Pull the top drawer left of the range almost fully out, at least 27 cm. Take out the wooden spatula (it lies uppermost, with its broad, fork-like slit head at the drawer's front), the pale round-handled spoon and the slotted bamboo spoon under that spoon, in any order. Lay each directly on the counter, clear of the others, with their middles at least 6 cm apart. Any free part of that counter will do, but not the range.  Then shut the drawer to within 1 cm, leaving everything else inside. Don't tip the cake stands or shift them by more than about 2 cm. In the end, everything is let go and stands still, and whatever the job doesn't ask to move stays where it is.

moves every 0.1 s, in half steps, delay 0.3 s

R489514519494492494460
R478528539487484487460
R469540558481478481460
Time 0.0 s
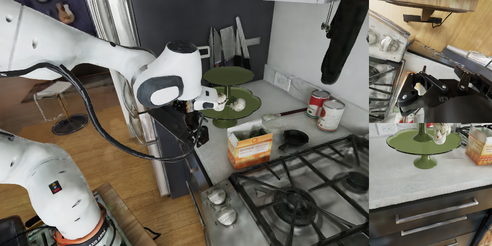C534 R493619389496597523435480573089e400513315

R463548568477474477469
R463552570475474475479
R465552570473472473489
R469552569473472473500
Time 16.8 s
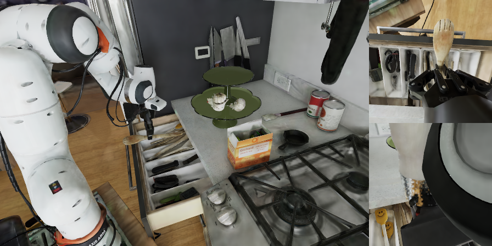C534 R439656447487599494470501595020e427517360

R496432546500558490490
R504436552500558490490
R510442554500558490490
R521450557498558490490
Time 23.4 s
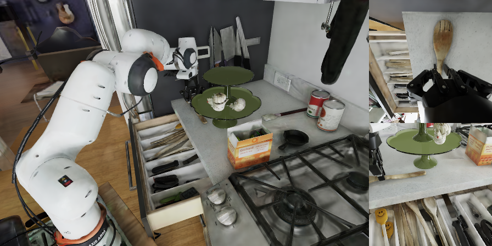C534 R499644496502600495596500526030e449551392

R418488462496454500500
R412506454496448498500
R416512452498446498500
R425518443498444496500
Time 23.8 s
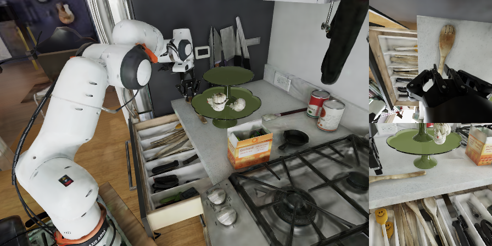C534 R493635494502600494593500536030e446545389

R435520437500442494500
R451520436500442492500
R461520436502440492500
R473520437504440494500
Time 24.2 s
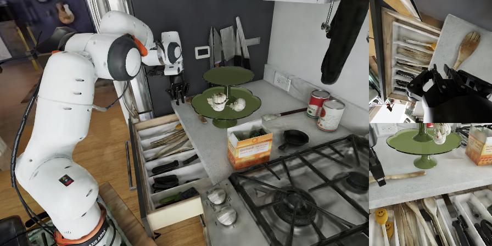C534 R480636488502600492582503558030e441536384

R479520439504440494500
R487522437504440494500
R489524436504440494500
R489526436504438494500
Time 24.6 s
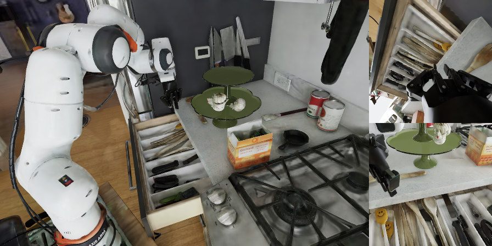C534 R473640479505600492564502577030e437529377

R491526436504438494500
R491526434504438494500
R491526434504438494500
R491526436506438494500
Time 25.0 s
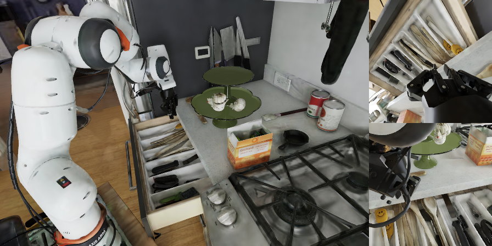C534 R471645469508600494541502591030e435524371

R491524436506438492500
R491524438506438492500
R491522438504438492500
R491522444504438494500
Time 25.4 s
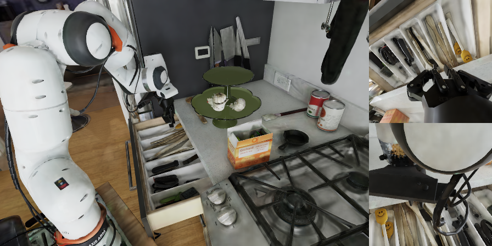C534 R470650459509600497515502599030e432521365

R494522452504438494500
R498532460504446494500
R501542468504454494500
R507552486504468494500
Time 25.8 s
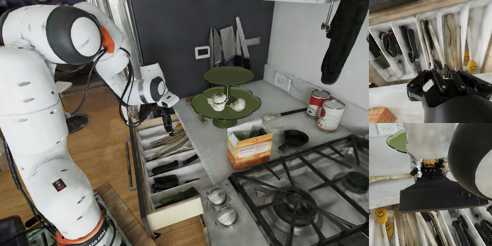C534 R468655448511599500488501599030e430518361

R512556501504478496500
R515556515504486498500
R511544524506490500500
R507542528506492500500
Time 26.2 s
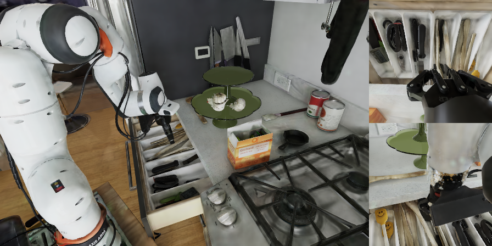C534 R468661441513599502470502596030e430518360

R503536530506494498500
R503534532506496498500
R501532532506496498500
R500530534504496500500
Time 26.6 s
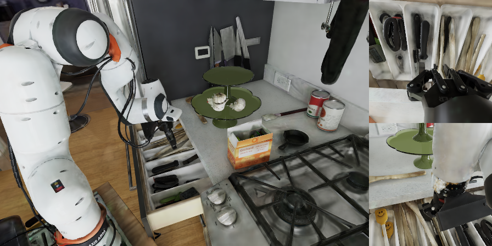C534 R470667439512599502467502594030e434520362

R500528534504496500500
R502526536506494498500
R502526536506494498500
R502520534506496498500
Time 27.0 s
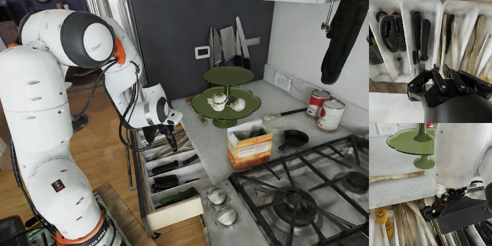C534 R470671438512599502468502595030e436521364

R500516534506496498500
R500510536506496498500
R500508534504494498500
R500508534504494500500
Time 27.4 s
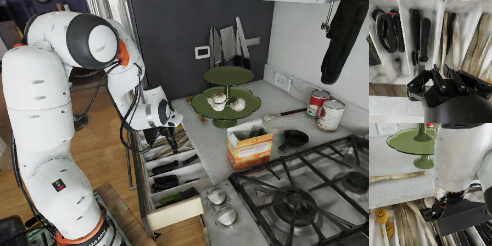C534 R470673438512599502467502595030e437522366

R500508534504494500500
R499508528
R497508520
R497506512
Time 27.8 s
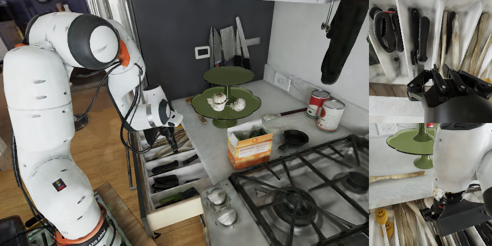C534 R470673440513599503467502594030e438523366

R496502506
hold
R500496498
R502494496
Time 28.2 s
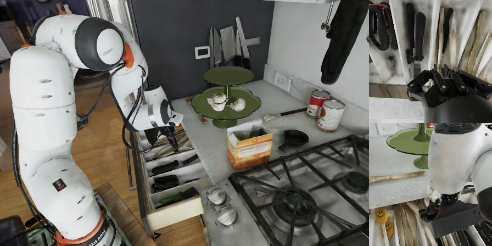C534 R470675443513599504465500594030e439524368

R502496494
R502496494
R502496494
R502496494
R500496496
R500496496
R498496496
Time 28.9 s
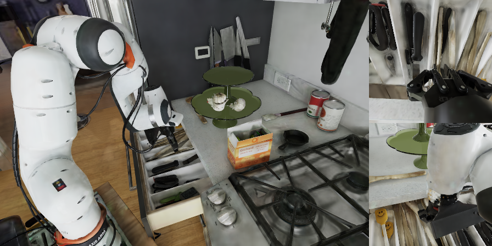C534 R470675443512599505465500594030e440525368

R498496496
R498496496
R498498494
R498498496
hold
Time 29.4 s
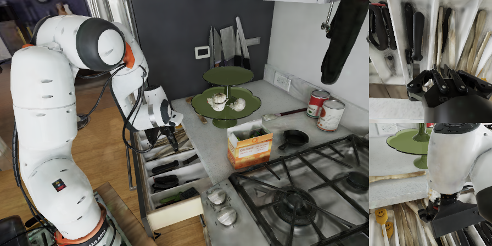C534 R470675443513599505465500594030e440524368

hold
hold
hold
R500508500500502500494
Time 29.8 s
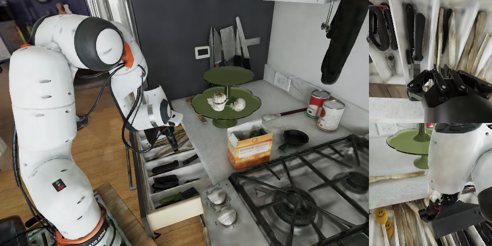C534 R470674443513599505465500594030e439524368

R500514500500502500494
R500514502
R502520502
R502526504
R502526506
R502524508
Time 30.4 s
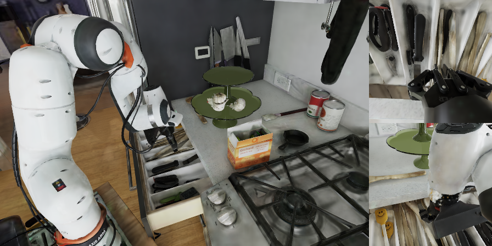C534 R470675442513599504466500594024e439524368

R502520510
R502518510
R503516512
R502514510
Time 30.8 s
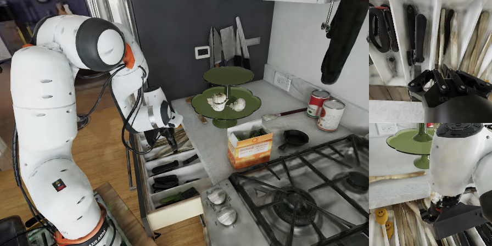C534 R470676442513599504466501594024e440525368

R502510510
R504506508
R504502506
hold
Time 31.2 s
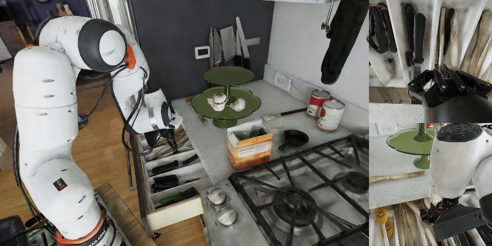C534 R470677442513599504466500594024e440525369

hold
hold
hold
hold
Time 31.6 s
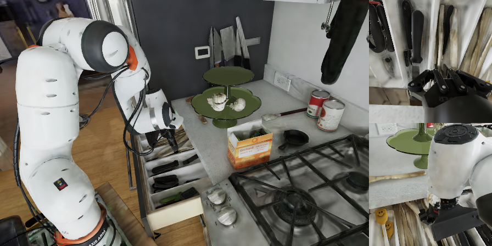C534 R470678443513599505466500594024e441526370

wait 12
R498498496500498500476
R500498494500498500476
R500498494500498500480
R500498494500498500488
R500498496500498500488
